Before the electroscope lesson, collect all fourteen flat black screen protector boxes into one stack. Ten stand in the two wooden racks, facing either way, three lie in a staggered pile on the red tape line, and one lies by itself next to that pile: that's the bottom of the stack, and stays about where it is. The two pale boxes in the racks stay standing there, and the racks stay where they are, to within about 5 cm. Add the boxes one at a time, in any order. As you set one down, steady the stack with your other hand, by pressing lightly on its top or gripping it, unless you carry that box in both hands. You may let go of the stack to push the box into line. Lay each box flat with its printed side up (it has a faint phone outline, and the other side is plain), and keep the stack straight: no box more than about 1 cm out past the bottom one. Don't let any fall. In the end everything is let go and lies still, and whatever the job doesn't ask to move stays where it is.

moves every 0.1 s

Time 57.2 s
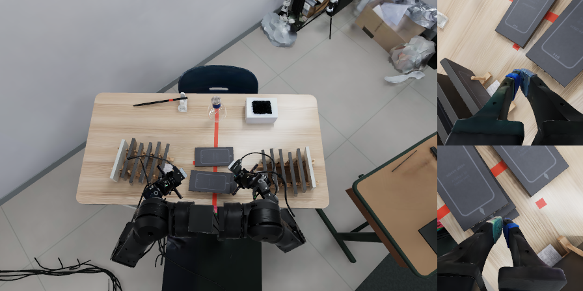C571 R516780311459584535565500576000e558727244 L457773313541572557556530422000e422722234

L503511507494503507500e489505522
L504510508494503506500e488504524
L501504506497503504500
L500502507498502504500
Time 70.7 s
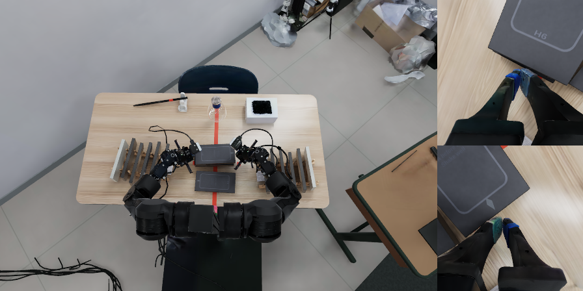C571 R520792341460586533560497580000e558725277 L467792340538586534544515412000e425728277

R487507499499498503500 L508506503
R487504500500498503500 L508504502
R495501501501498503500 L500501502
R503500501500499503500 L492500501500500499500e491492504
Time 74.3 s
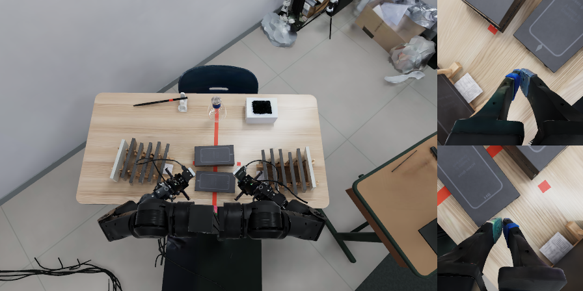C571 R521786306461584539570499572000e574714255 L462786309533584542561515422000e409718256

hold
R500513501502499497500 L505511502502503497500
R500525502505498494500 L510523503505507494500
R495530500505498494500 L513531502506508493500
R493528502506497495500 L514529505507507493500
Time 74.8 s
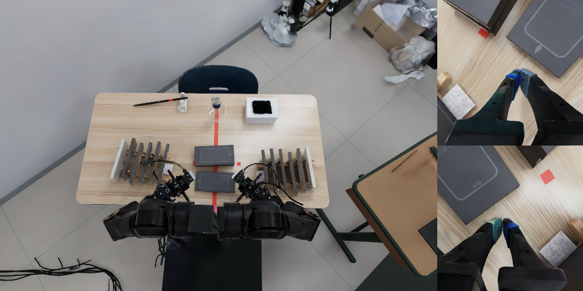C571 R523796306469585542567488573000e571718255 L464795310542579545555517418000e412721256

R494520503504498498500 L510521504504503495500
R494513501 L507513502
R493507502 L506507502
R491505501 L505505501
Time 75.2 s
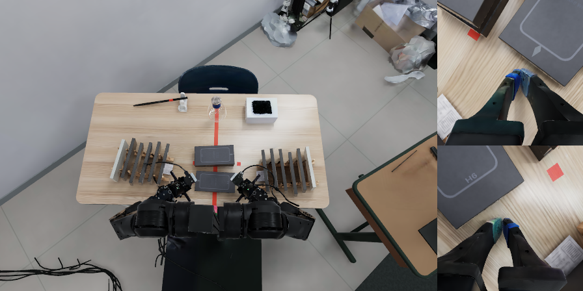C571 R523801306470585544566485573000e568721255 L466801310545577546554517418000e416725257

R488503502 L508503501
R486503500 L511502501
R484502499 L515501500
R482501498 L516500499
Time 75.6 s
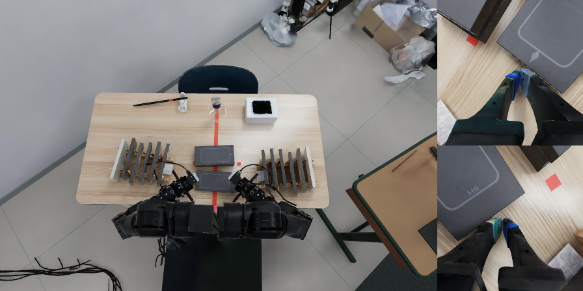C571 R521801308471584546567483572000e566723256 L468801312544576548555519419000e417726257

R485499496 L512497497
R486496494497499502500 L510494494498501498500
R487482494498499503500 L509481495498502498500
R487469495498499504500 L508468496499502497500
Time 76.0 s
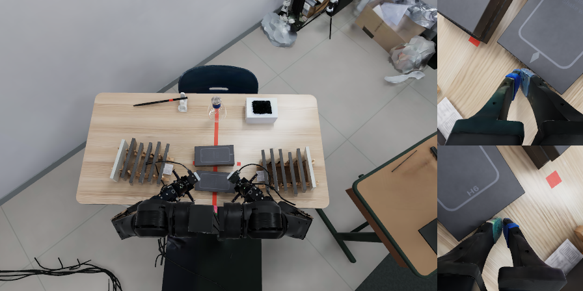C571 R521798307475586543567483572000e567722256 L468797311541578546555519419000e416725257

R486474499501498505500 L509474499501501496500
R486486502502498505500e500500496 L507489497500501497500
R487495500501498505500 L508498495498502497500
R487496499500499505500 L508498497499502497500
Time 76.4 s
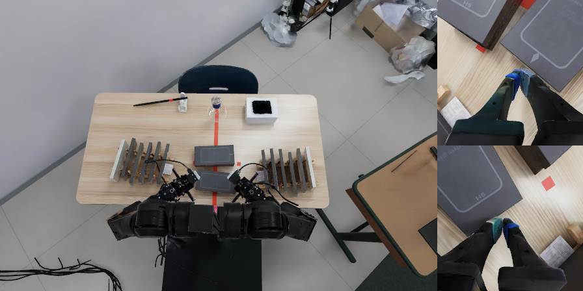C571 R520794307472586544567484573000e569720254 L469793311543578546554518418000e414723256

R489496501500499504500 L505498499
R492498500 L503499499
R495498501 L502499499
R497499501
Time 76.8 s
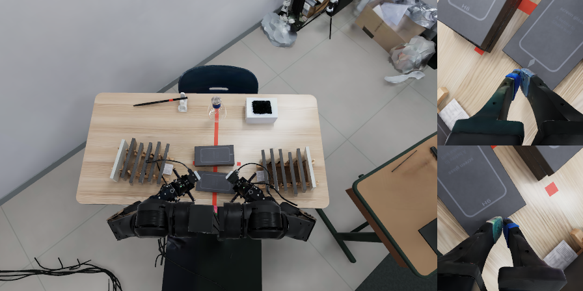C571 R518794306470585543566486573000e568721254 L470793311544577546554518418000e414723256

R498499501
hold
hold
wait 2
R507505498500496499500 L497505501
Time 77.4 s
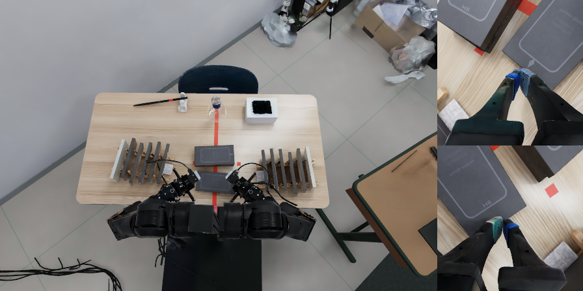C571 R517793306468584543566487574000e568721254 L470793311545577546554518418000e414723256

R514511496500491499500 L495511502500501500500
R521515494500489498500 L490515502499502501500
R527514495500489496500 L489514504
R518512497500493497500 L492512505
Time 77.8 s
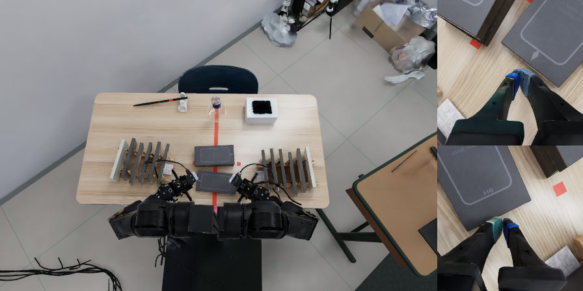C571 R521797305462584539555487582000e570719255 L467798311546577544553516417000e415724257

R511512499500498497500 L497511503501501501500
R505509500 L502508501
R501507500 L502506501
R495504501 L506504502
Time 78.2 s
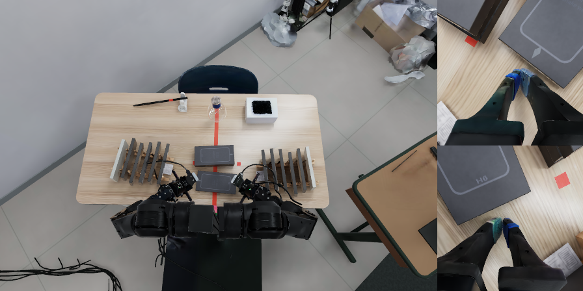C571 R522800305464585539555486583000e569720256 L468801311546577544552517416000e416725258

R491503501 L509502502501500500500
R487501502 L513500502
R485499503 L515499501
R487498501 L514498498
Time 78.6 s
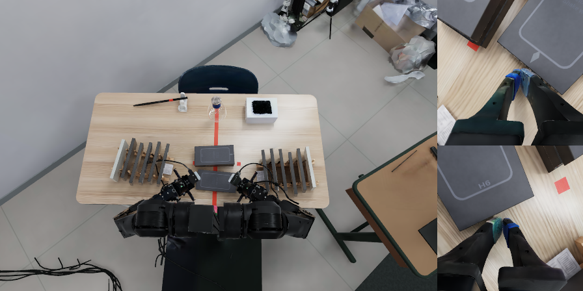C571 R521801306467586539555484582000e568721256 L469801313543577547554520418000e418727258

R488498497500499503500 L513497494499502497500
R489495496500499504500 L513494493499502496500
R489492496500499504500 L513491492498502496500
R488479497500498504500 L512479494499502495500
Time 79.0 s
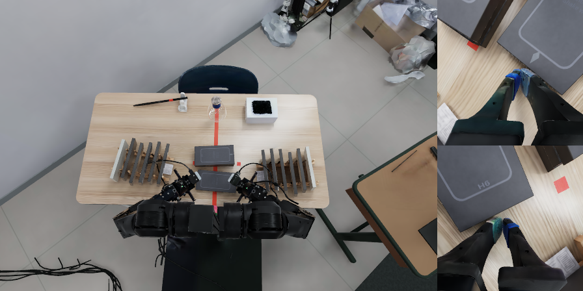C571 R521800306468587539555484582000e568721256 L469799312542578546554520418000e417726258

R488468498500498504500 L512468496500502495500
R488475500501498505500 L512476496500502496500
R487487500502498506500 L511489495499502496500
R488494497501499505500 L512497494499503495500
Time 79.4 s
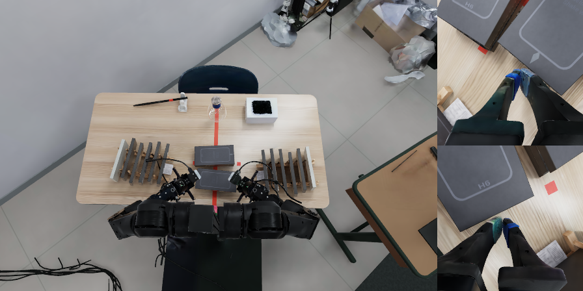C571 R521794306468587539555484582000e571718256 L469793312541578547554520418000e414724257

R488494498501499505500 L512496495499503495500
R488494499501498505500 L512496495499503496500
R488495500501498505500 L512496495499503496500
R489495500501498505500 L512496496499502496500
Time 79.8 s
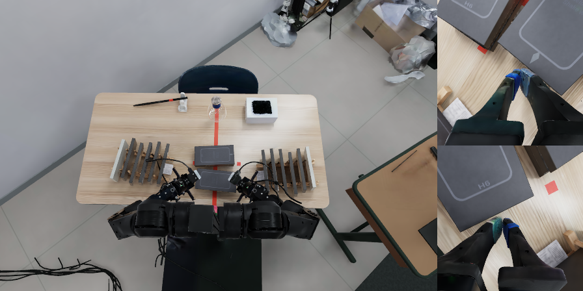C571 R521794306468586539556484581000e571718256 L469793312541578546554520418000e414723257

R489495499501498504500 L512496496500502496500
R489495499500498504500 L513496496500503495500
R489495499500498504500 L513496496500503495500
R488495498500498505500 L512496496500503496500
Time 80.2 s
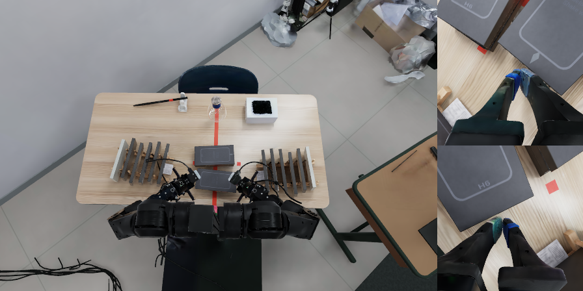C571 R521794306468587538556484581000e571718256 L469793312542578546554520418000e414723257

R488495499501498505500 L512496496499502496500
R488495499501498505500 L512496496499502496500
R489480499501498505500 L512481496500502496500
R489465499501498504500 L512466496500503495500
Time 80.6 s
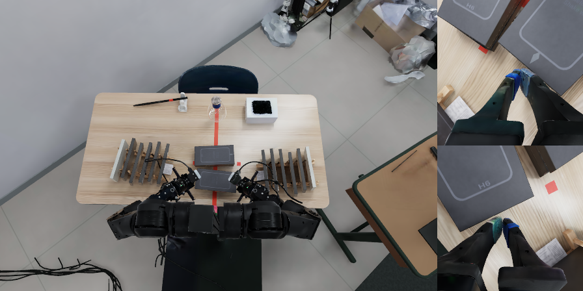C571 R521791305469587538556484582000e572717256 L469790312541578546554519418000e413723257

R488471506501497504500 L511472502500503495500
R487486511502497505500 L508488506500502496500
R487494521501496505500 L509496515500501497500
R486495531501496505500 L508496524500499496500
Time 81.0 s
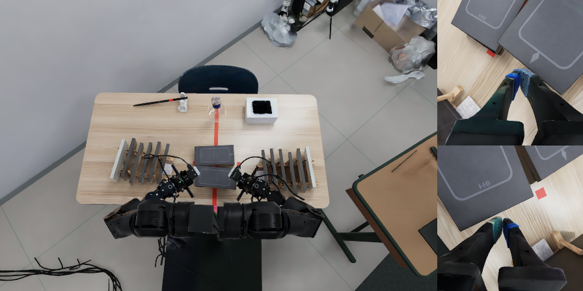C571 R521787310467587536553485583000e572716258 L469787315541579546555518418000e412721258

R486494539502495504500 L508494532501498496500
R487495540502495504500 L509494533501498496500
R488495528501497504500 L510494525501499496500
R488496528500497504500 L510493525501499496500
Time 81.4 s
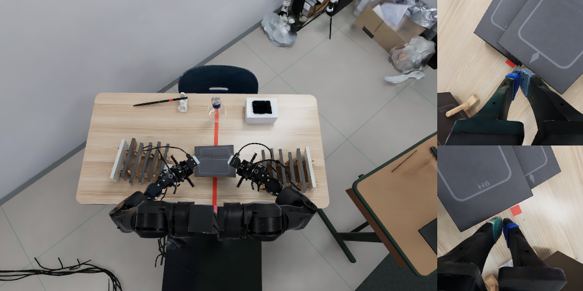C571 R520786324466587536550484585000e569720266 L468787326539579547558518421000e415724263

R487497532500495504500 L509495528501499496500
R487496528501496504500 L509494525502499496500
R488497525501497504500 L509493524501499496500
R488499525499496503500 L509495525500499496500
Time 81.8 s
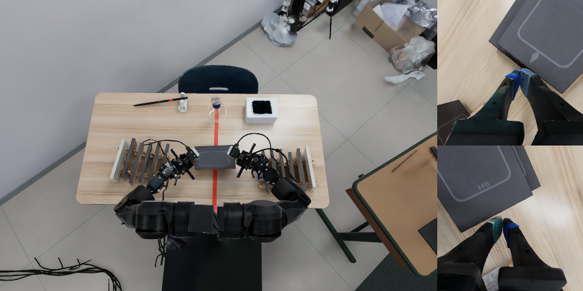C571 R520786335464587534547485587000e564721273 L467787334538579548561518423000e418726268

R488499524500496503500 L508496525502498497500
R489501518501497503500 L508498519502499497500
R490506506500497503500 L509502509501501497500
R490507500500498503500 L509504504501502498500
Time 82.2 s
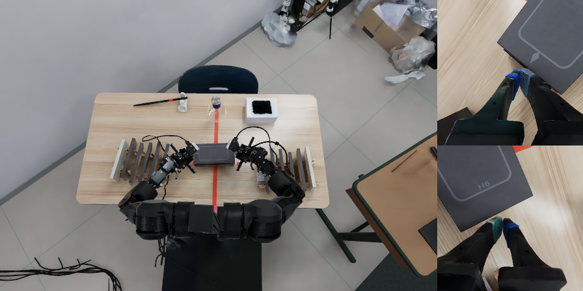C571 R519788341463586534545484588000e561722278 L467788340537578550563519425000e421727272

R491506498500498503500 L510504501501502498500
R490505499500499503500 L510503500500502497500
R497503498499499503500 L502502499500501497500
R504500499500498503500 L495501497500501497500
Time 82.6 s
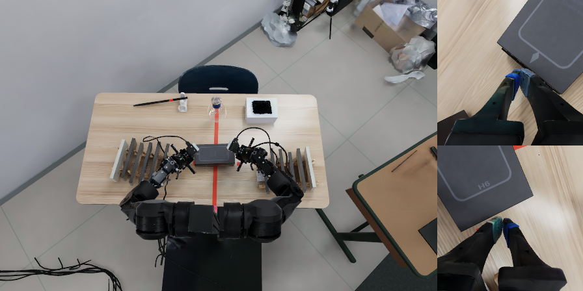C571 R519790341462586534545485588000e560722278 L467790340538578550563518424000e422728272

R509498499e510491502 L491498497500501497500
R513496500e511489503 L489497498
R516484500500502499500 L490484500500501499500
R515473500500503499500 L490473501500500499500
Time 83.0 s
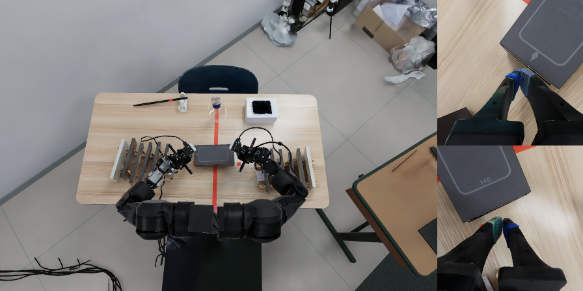C571 R520786339458585532544488589000e564720278 L465786339542576549562515423000e419726271

R514476499501509498500 L496474502500501494500e492495494
R516486498500515497500 L501483501498502490500e497498496
R516494493498518497540 L506489501498501487500
R516497493498519496540 L510489502498502485500
